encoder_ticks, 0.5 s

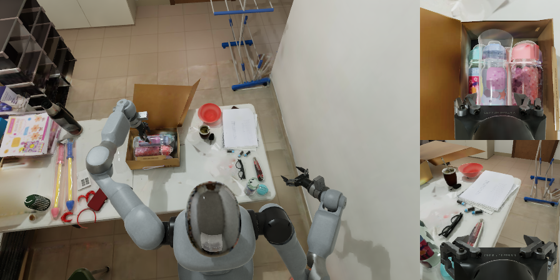R joints -109 63 84 114 14 -27 -66, 297 -448 194, 72 33 -61, 42 -91 -1, 102. L joints -21 -48 78 -49 -22 4 75, 607 346 156, -1 -18 -98, -100 2 1, 73. Camera -85 7 1404, 45 -3 -89, -8 -100 -1
803,2766,3008,3346,2209,1739,1292,102,1813,1506,2937,1495,1795,2092,2904,73

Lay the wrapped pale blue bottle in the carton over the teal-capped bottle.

803,2766,3008,3346,2209,1739,1292,102,1707,1526,2930,1468,1802,2114,3002,72
